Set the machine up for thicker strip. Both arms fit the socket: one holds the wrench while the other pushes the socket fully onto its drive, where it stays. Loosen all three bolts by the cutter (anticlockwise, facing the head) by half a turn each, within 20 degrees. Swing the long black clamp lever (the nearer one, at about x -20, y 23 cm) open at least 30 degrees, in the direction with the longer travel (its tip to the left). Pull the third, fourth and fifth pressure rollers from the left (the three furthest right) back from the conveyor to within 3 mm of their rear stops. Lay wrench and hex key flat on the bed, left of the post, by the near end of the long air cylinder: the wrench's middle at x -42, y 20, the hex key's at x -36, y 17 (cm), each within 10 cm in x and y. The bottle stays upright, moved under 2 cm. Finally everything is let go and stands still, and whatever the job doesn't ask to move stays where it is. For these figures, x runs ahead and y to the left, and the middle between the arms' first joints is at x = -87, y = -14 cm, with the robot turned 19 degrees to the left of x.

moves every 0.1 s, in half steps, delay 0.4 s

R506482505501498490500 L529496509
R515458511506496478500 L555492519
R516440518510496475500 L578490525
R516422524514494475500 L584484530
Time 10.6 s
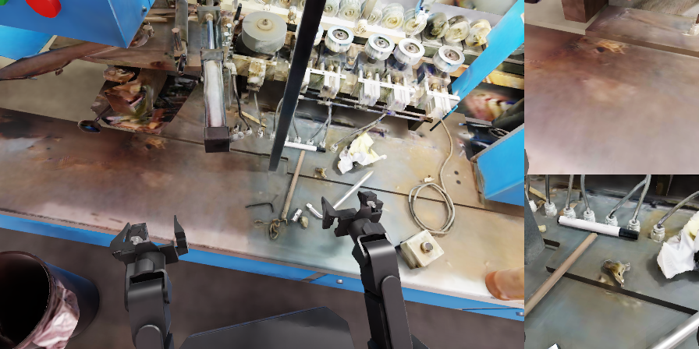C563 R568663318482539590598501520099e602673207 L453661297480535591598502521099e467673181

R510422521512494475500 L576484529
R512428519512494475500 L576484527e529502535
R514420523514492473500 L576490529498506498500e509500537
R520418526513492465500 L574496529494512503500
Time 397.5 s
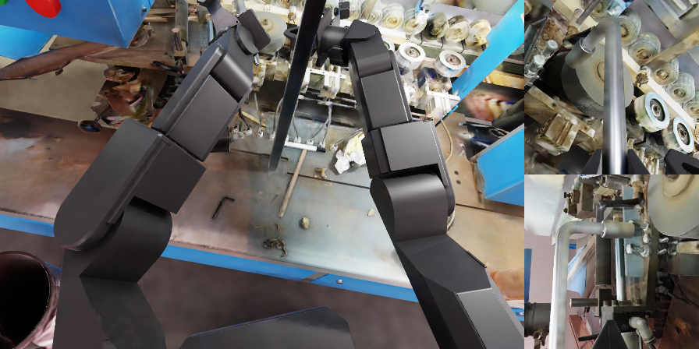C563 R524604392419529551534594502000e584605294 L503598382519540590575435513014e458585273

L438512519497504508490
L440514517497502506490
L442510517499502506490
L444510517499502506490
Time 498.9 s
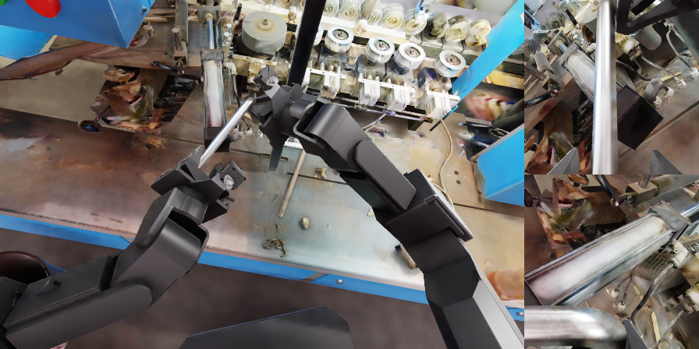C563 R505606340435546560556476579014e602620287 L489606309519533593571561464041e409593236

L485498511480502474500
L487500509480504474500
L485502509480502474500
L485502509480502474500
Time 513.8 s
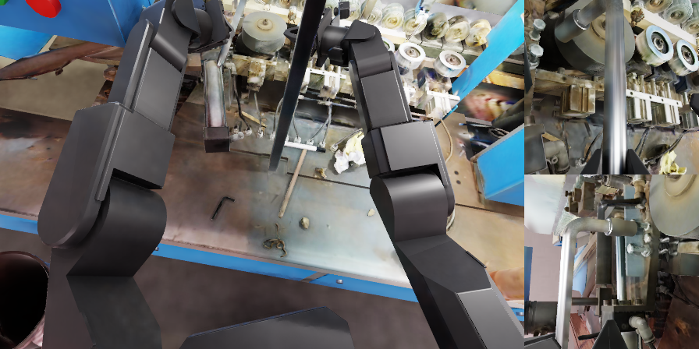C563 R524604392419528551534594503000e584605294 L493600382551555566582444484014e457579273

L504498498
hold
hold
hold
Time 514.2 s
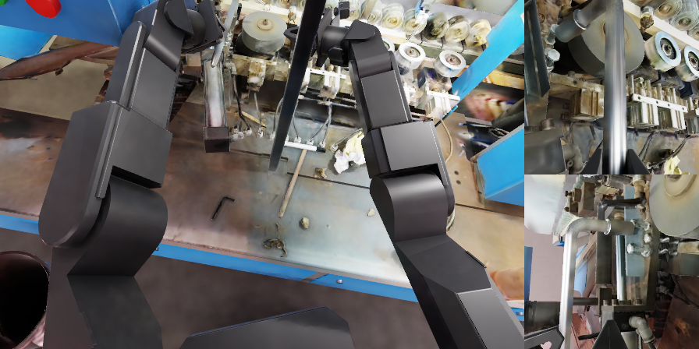C563 R524604392419528551534594503000e584605294 L490601383550555567581444486014e458578273

L507494495500496500490
L511486489498490498490
L514482481500492496490
L514482481502494496490
L513486485
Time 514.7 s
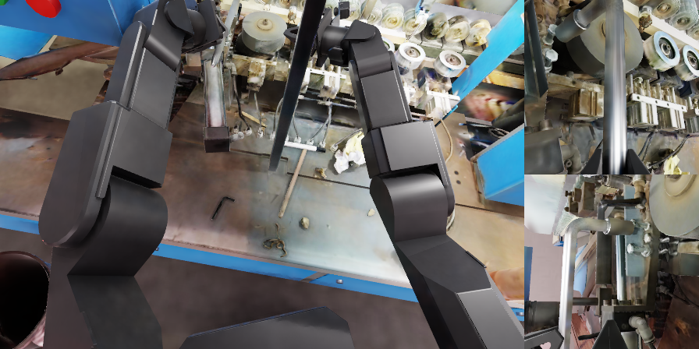C563 R524604392419528551534594503000e584605294 L490601383549555568581443487014e457579273

L511492487501498494490
L505498486499494492490
L501500488501496494490
L497500486501494494490
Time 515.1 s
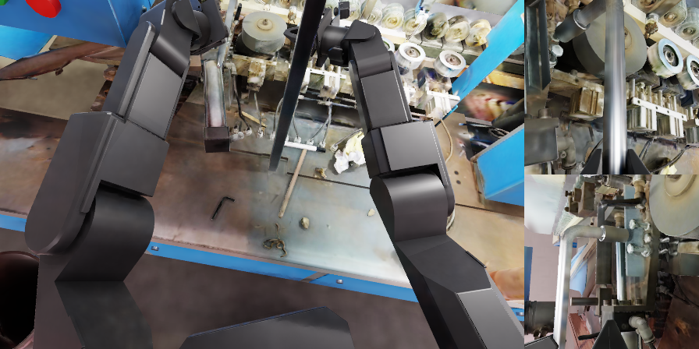C563 R524604392419528551534594503000e584605294 L492599381544555571582443493014e453581272

L499498486501492492490
L503496486501498492490
L505496490
L502496496
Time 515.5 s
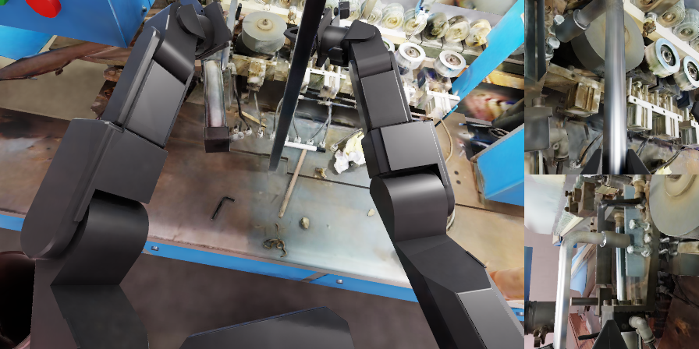C563 R524604392419528551534594503000e584605294 L492600379542555572581441498014e450584271

L498496498
L496498498
L496498498
L496498500
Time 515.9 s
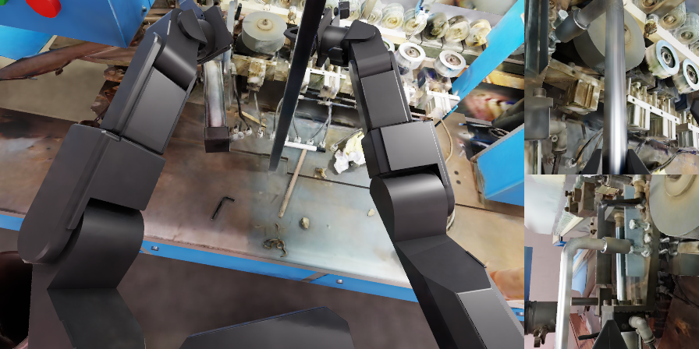C563 R524604392419528551534594503000e584605294 L493600377542554573579439499014e448586270

hold
hold
hold
hold
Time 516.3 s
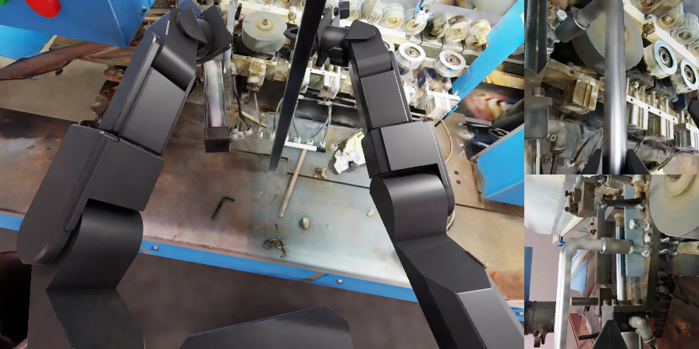C563 R524604392419528551534594503000e584605294 L493599377543553573579438499014e448586270

L500504498
L498508498502498498490
L498512498
L498512496
L500506498
L502504498
L500504500
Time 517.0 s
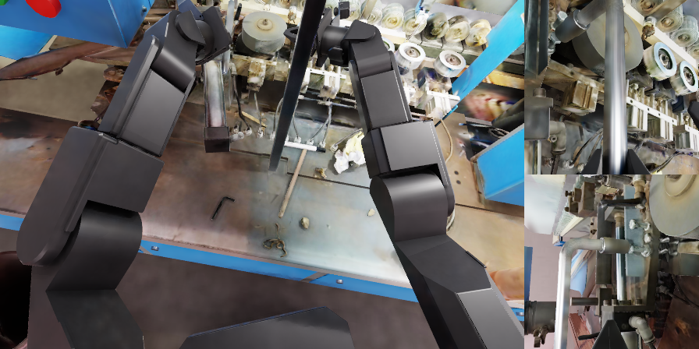C563 R524604392419528551534594503000e584605294 L492600377543552574578437499014e448587270

L498506500
L498506500
L496506500
L494506499
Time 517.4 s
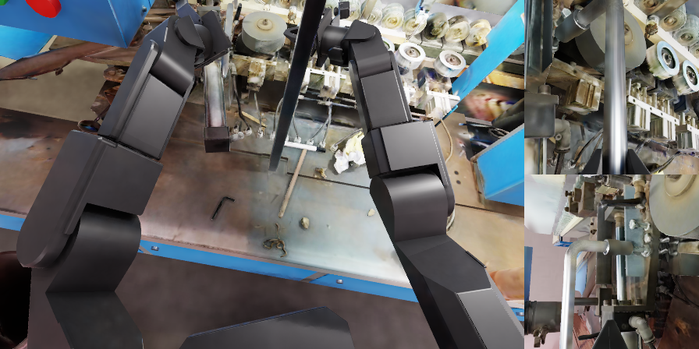C563 R524604392419528551534594503000e584605294 L492601377543552574578437499014e447588269

L492506499
L494506499
L492504499
L494504501
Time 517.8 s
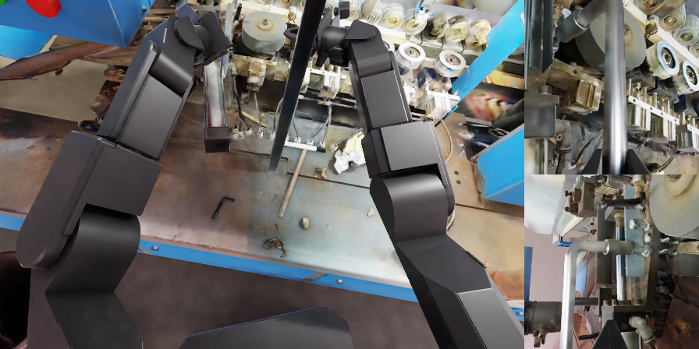C563 R524604392419528551534594503000e584605294 L492602377543552574578437499014e447588269

L494504501
L494504501
L494504501
L494504499
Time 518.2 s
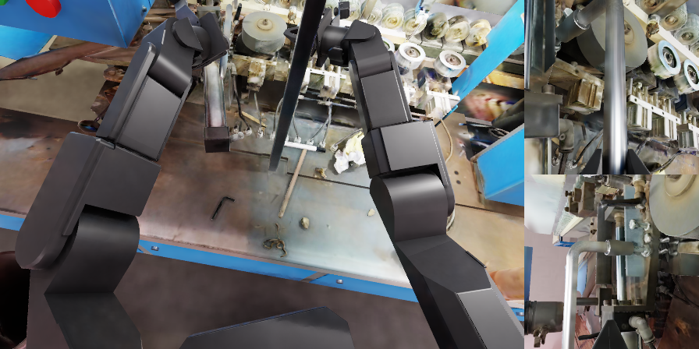C563 R524604392419528551534594503000e584605294 L491602377543552574578437499014e446589269

L494504499
L494504499
L496502500
L496502502
L496502502
L496502500
L496502500
L496502500
hold
L496502500
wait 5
L504500500500498500490
L508500501
L514502501500494500490
L520504500500490498490
L532504499500488496490
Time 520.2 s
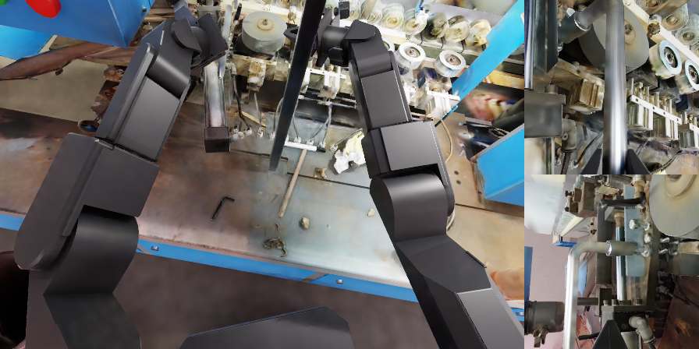C563 R524604392419528551534594503000e584605294 L491602377543552574578437499014e446589269

L542504498500488496490
L542504498
L544502498500494498490
L546500500502490496490
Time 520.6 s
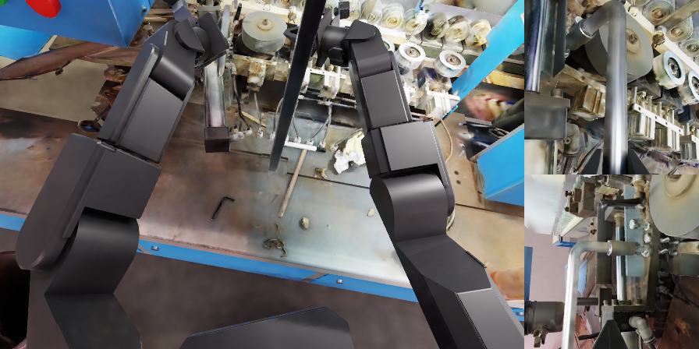C563 R524604392419528551534594503000e584605294 L490602377537551578577437504014e446589269

L550502498502492496490
L550498500503492494490
L552498501503488494490
L552500503503490494490
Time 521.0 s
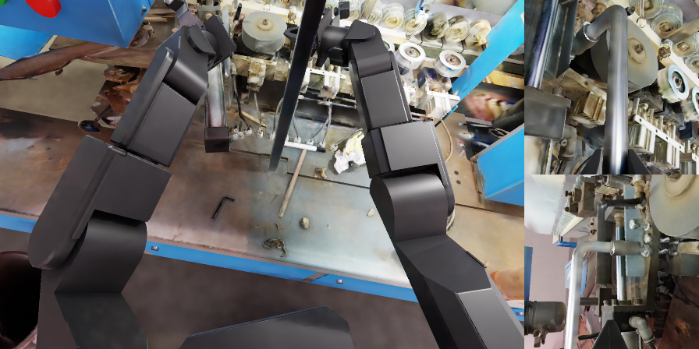C563 R524604392419528551534594503000e584605294 L492603378530550581575435512014e448591270

L552498503503490494490
L552498505501488492490
L552498505501490492490
L552496507501490490490
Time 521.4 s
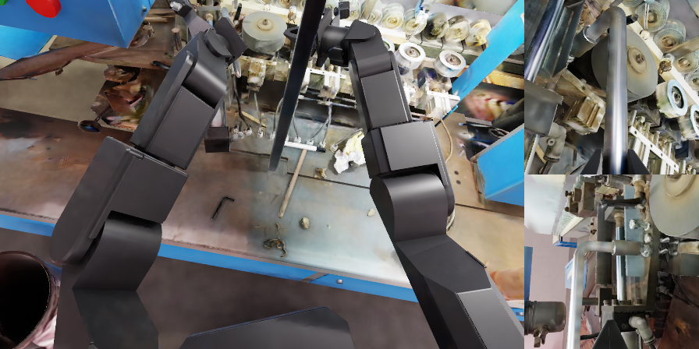C563 R524604392419528551534594503000e584605294 L495603378522548585571432520014e453594271

L554496507501486490490
L552496507501490490490
L549494508501490490490
L549492510501488488490
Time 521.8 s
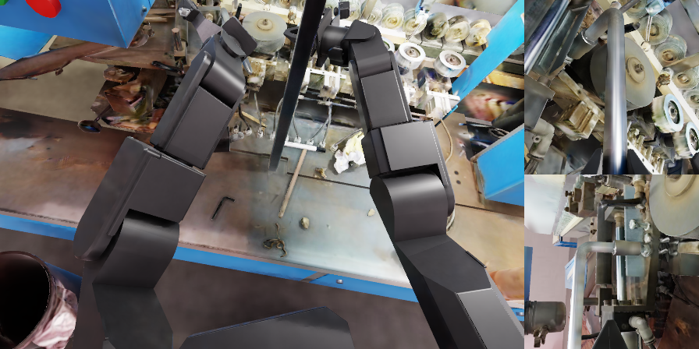C563 R524604392419528551534594503000e584605294 L497603379513546588565429528014e458596273

L547492508501492490490
L541490510501494492490
L541488510501490492490
L500500500500500500490
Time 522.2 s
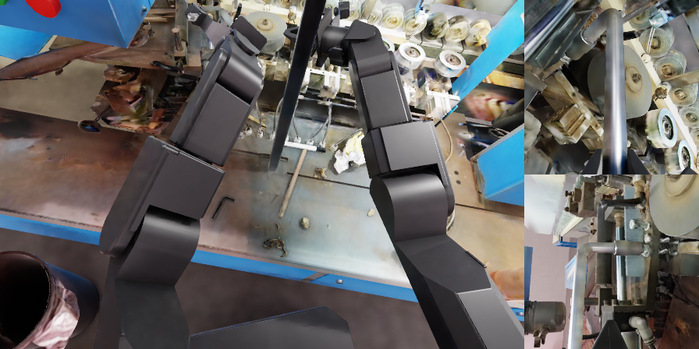C563 R524604392419528551534594503000e584605294 L500602380505546589557426535014e465597274

L500500500500500500490
hold
L518504502
L518506502
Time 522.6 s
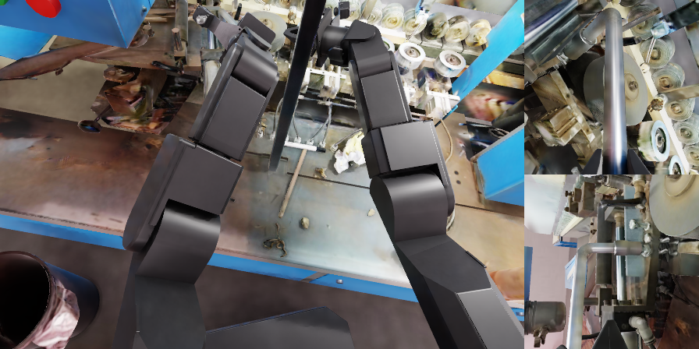C563 R524604392419528551534594503000e584605294 L503602382499546589550423540014e471597276

L518506502
L516506501
L516506501
L514508497500506504490
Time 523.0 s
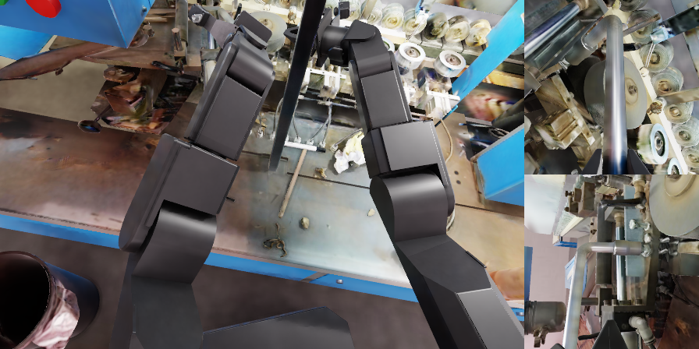C563 R524604392419528551534594503000e584605294 L501601382498545589550423540014e470597275

L512508495501510506490
L513504493501514506490
L513496493503514508490
L516490495503508508490
L520484496505506509490
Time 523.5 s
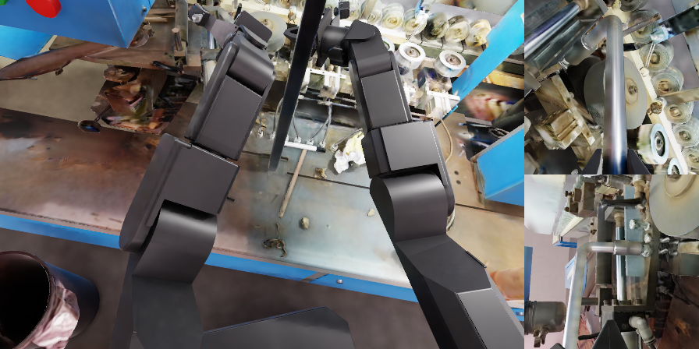C563 R524604392419528551534594503000e584605294 L501601382499545589551423540014e470597275

L520482496503506508490
L520480496503504508490e502476504
L520472498503504510490
L518466500503504512490
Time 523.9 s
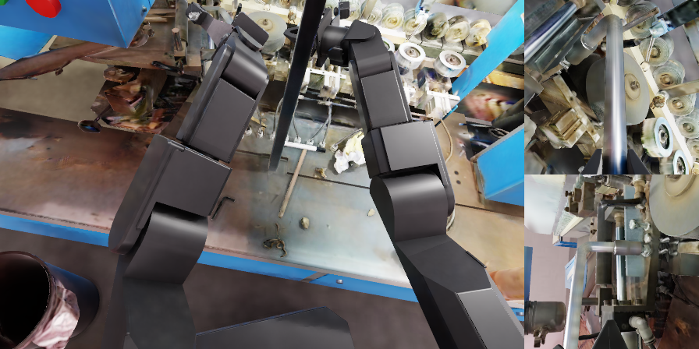C563 R524604392419528551534594503000e584605294 L500601381502545589555425537014e467596275

L524460500503504512490
L526458500505504512490
L526466500505504510490
L526476498503504506490
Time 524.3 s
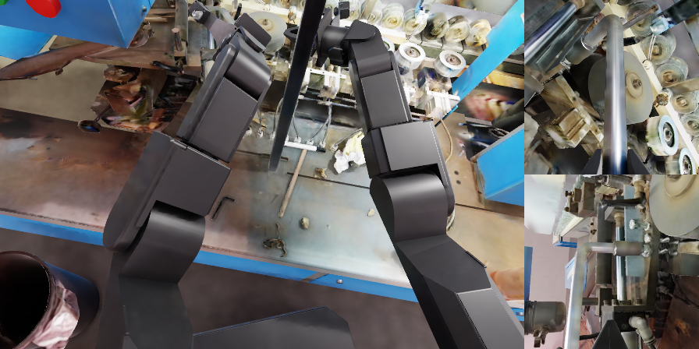C563 R524604392419528551534594503000e584605294 L500601381501546589558428537014e466594275

L526482498504504504490
L526482498504504504490
L526482500504504502490
L526482500504504502490
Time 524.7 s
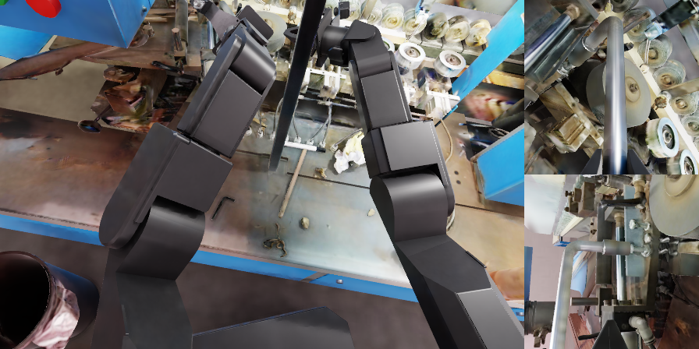C563 R524604392419528551534594503000e584605294 L500598381498546589562431537014e467590276

L522484498
L518486500
L512490499
L506492499
L504494498
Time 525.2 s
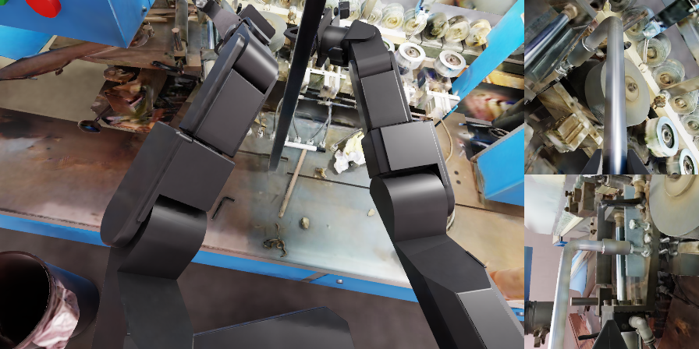C563 R524604392419528551534594503000e584605294 L501597381498546589562431537014e468590276

L504496500
hold
hold
hold
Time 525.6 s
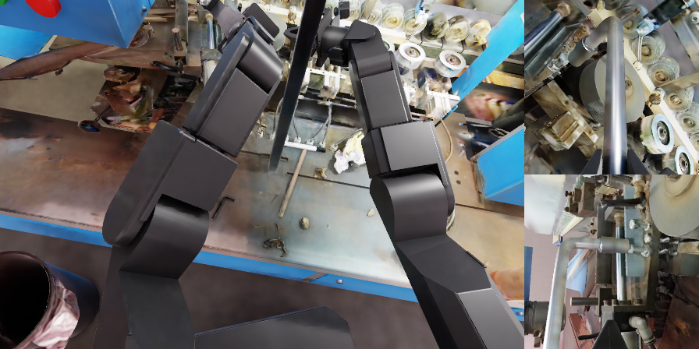C563 R524604392419528551534594503000e584605294 L503596381499545589563431536014e468589276

hold
L494502497501508506490
L488504495501518510490
L474504494503520512490
L450508498503516512490
L450512498501516512490
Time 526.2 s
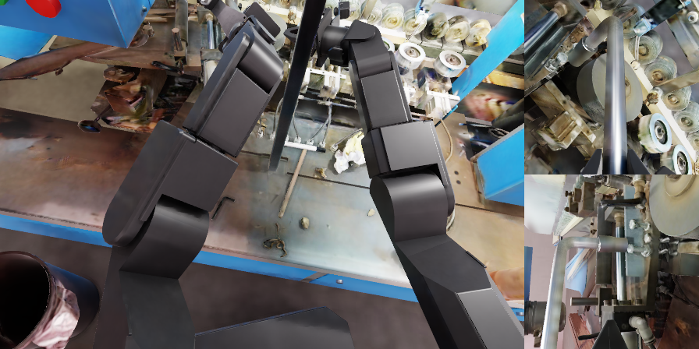C563 R524604392419528551534594503000e584605294 L504596381500545589564431534014e468589276

L462512497499516512490
L470508499499518510490
L470502503501518510490
L461500507501514512490
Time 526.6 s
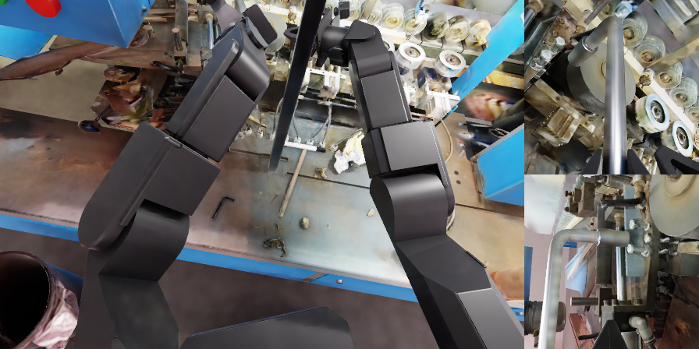C563 R524604392419528551534594503000e584605294 L504595380512544589574436522014e461588274

L453502508499512512490
L451508510499512512490
L445512511497512512490
L443514511497510510490
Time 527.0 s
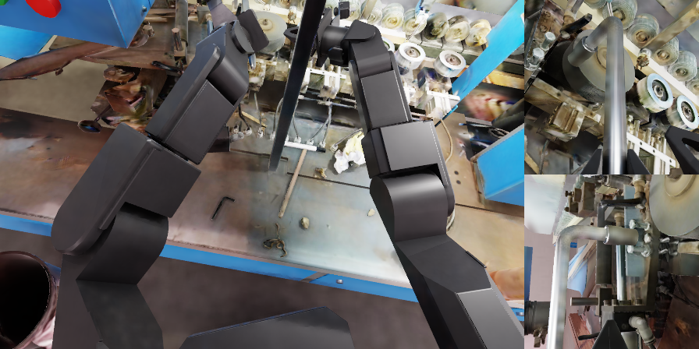C563 R524604392419528551534594503000e584605294 L503597379524545586581442508014e456587273

L443510513497508510490
L447512511497506508490
L449514511497504506490
L453520508498502504490
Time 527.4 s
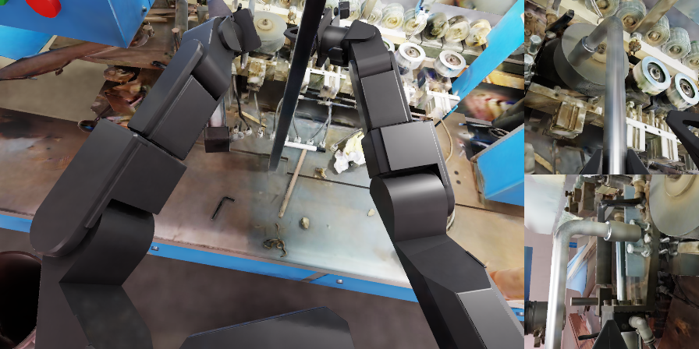C563 R524604392419528551534594503000e584605294 L502597379533547582586449494014e453584272

L453524510498498502490
L457524508496496502490
L459530506496496502490
L465528505
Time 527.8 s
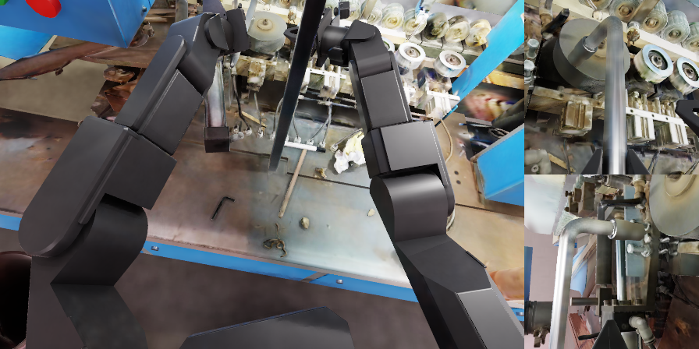C563 R524604392419528551534594503000e584605294 L500598380539549578588455485014e452582271

L465528505496496498490
L463532505496496500490
L463532505494496499490
L461528505494494499490
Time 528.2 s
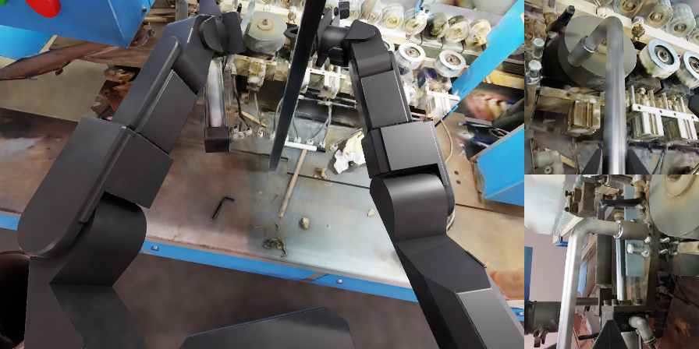C563 R524604392419528551534594503000e584605294 L498600380540550577588457482014e451582271

L463522505496492498490
L467518505496492498490
L467520505496492498490
L467518505496494498490
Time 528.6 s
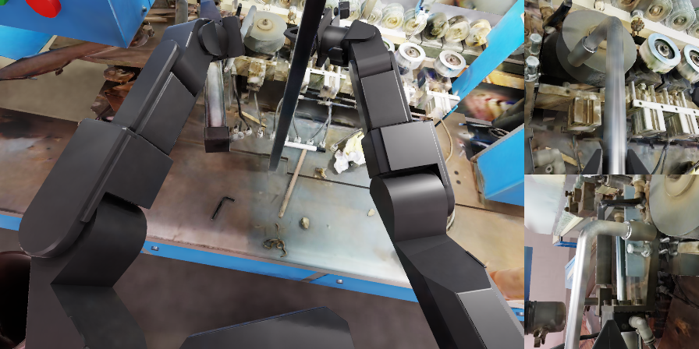C563 R524604392419528551534594503000e584605294 L498602380541550576588457480014e451583271

L470518503496494498490
L472514503496494498490
L480508502
L494500501
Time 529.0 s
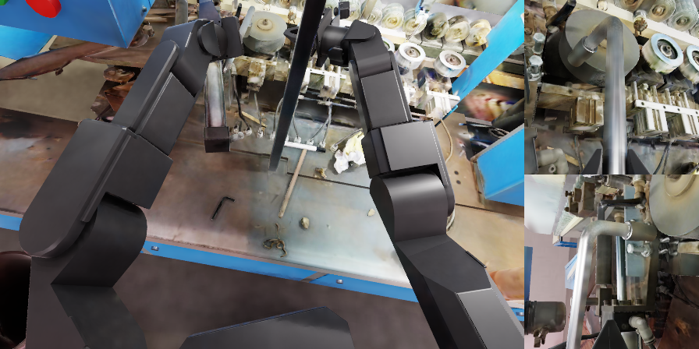C563 R524604392419528551534594503000e584605294 L498602380541550576588457481014e451583271

hold
L504498498
L504496498
L504498498
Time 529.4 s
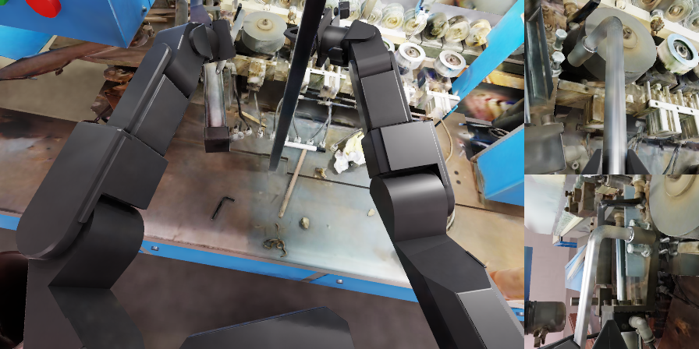C563 R524604392419528551534594503000e584605294 L493605381538552576589457485014e450584271

L504498498
L504498500
L504498500
L504498500
L504498500
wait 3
L496500502
L490502503500500498490
L484504505
L479508506
L480510504
L482510502
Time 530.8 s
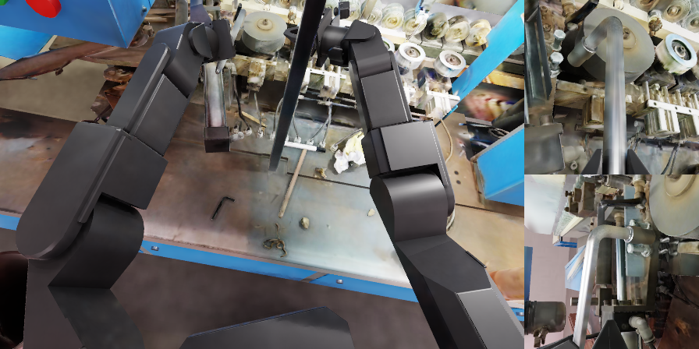C563 R524604392419528551534594503000e584605294 L494604381540551576588456483014e450584271

L484510503
L482510502
L478510502
L480510502
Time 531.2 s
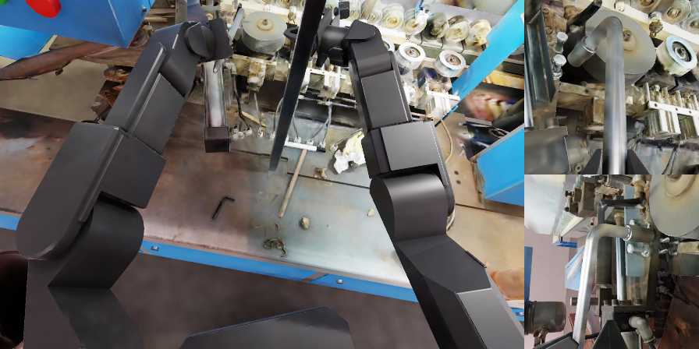C563 R524604392419528551534594503000e584605294 L492605382540551576588456483014e450584271

L478508502
L476508502
L476508502
L476508504
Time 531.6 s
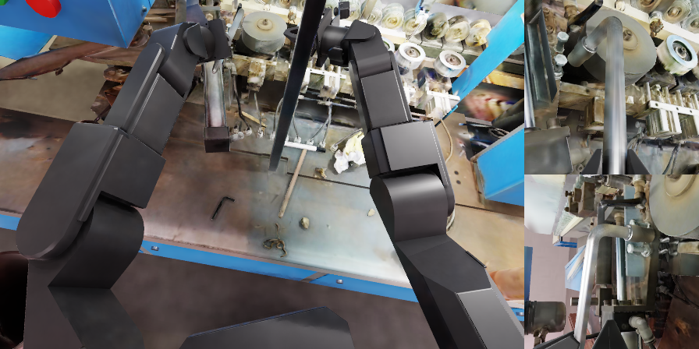C563 R524604392419528551534594503000e584605294 L492605382541551576588456483014e450584271

L478508504
L480508502
L486506501
L488504501
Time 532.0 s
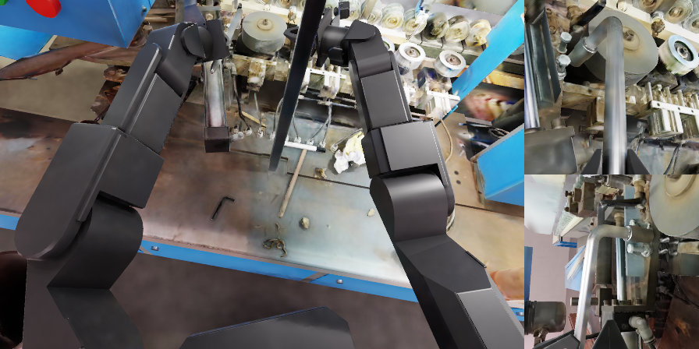C563 R524604392419528551534594503000e584605294 L491605382541551576588456482014e450584271

L486504501
L486504501
L488504501
L492504499
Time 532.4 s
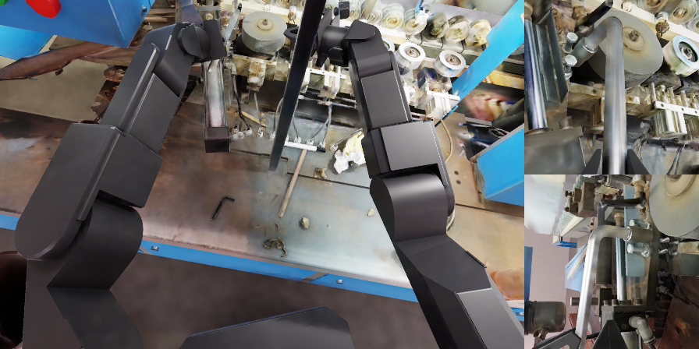C563 R524604392419528551534594503000e584605294 L489606382540551576588456483014e450584271

L498504500
hold
hold
hold
L500502500
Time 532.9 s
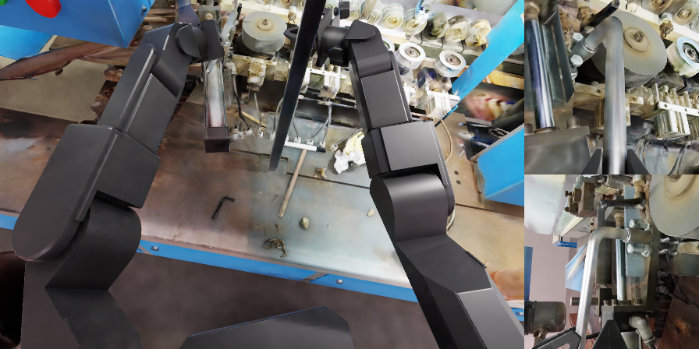C563 R524604392419528551534594503000e584605294 L488606382539551576588456484014e449584270

L500504500
L498504500
L496506500
L496506500
L496506498
L496506500
L494508499
L496508500
L498506500
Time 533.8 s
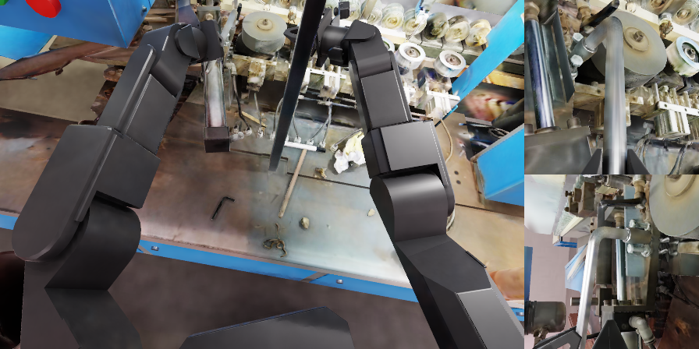C563 R524604392419528551534594503000e584605294 L488606382540551576588456484014e449584270

L496506500
L498504500
L498504500
hold
L498502500498498498490
L496500502
L496500502498498496490
L494502501499498494490
L494502501497498494490
L492500501497498494490
L494502501
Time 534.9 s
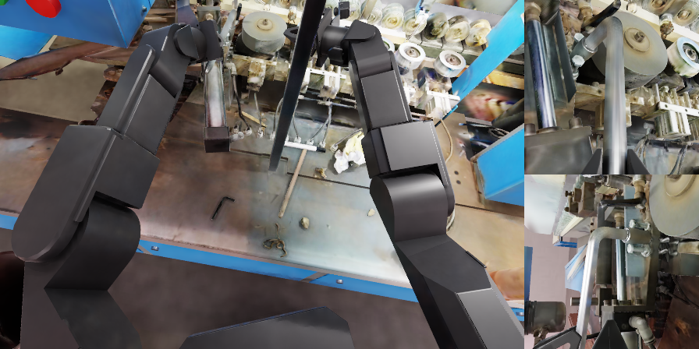C563 R524604392419528551534594503000e584605294 L488606382540551577588455484014e449584270

L496504502
L496504502
L496504502
L498504502
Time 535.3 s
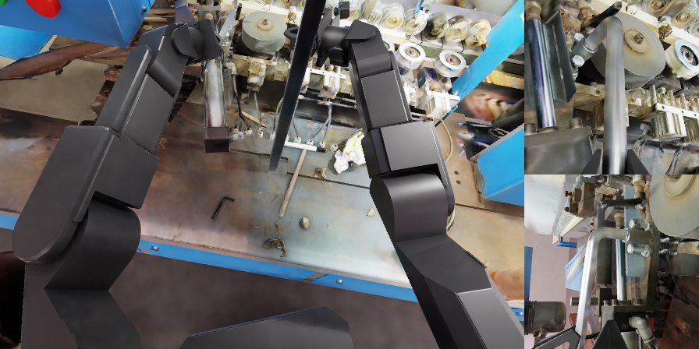C563 R524604392419528551534594503000e584605294 L487606382541550576587452485014e449584270

L498504502
L498504500
L500504500
hold
L500502500500502502490
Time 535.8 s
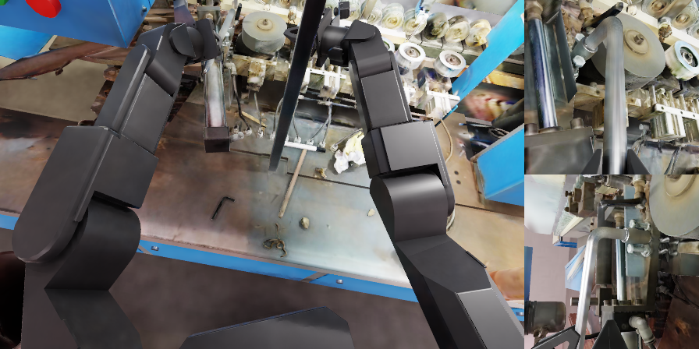C563 R524604392419528551534594503000e584605294 L487606382541550576586452485014e449585270

L498502502500502504490
L498502502500504504490
L498500500502504504490
L500500500501504506490
L502500498501504506490
L500498500501504508490
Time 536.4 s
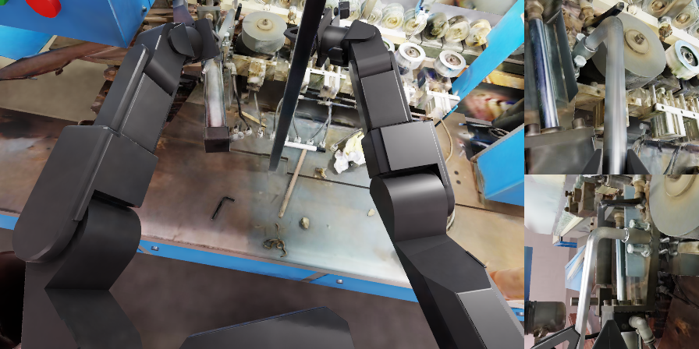C563 R524604392419528551534594503000e584605294 L486606382542550576586451484014e449584270

L502498500501506508490
L502498500501504506490
hold
hold
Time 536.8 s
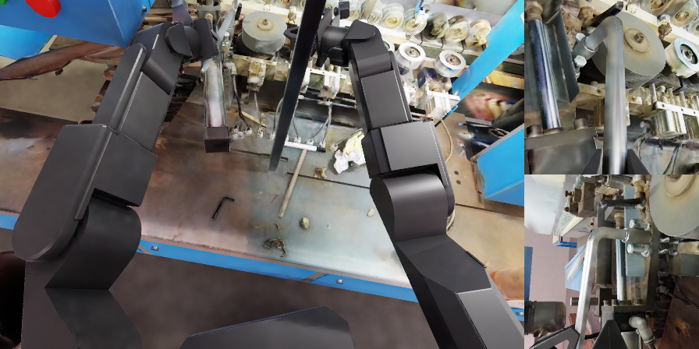C563 R524604392419528551534594503000e584605294 L486606382543550575586452483014e449584270

hold
hold
hold
hold
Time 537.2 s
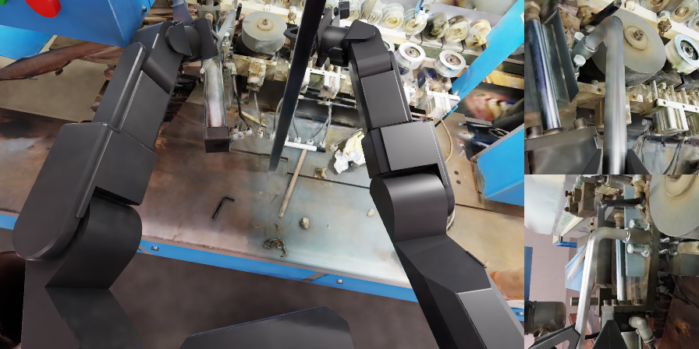C563 R524604392419528551534594503000e584605294 L486606382543551575587454481014e449583270

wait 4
L500498502
L502498500498500498490
L498496500
L498496500498498496490
L500496500499498494490
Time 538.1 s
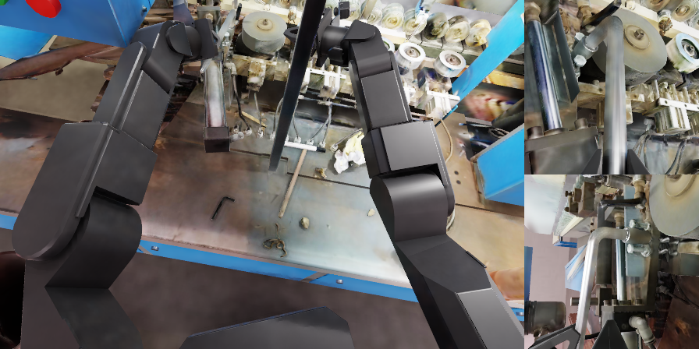C563 R524604392419528551534594503000e584605294 L486606382543551574587455481014e450583270

L498496502499498494490
L498498502499498494490
hold
hold
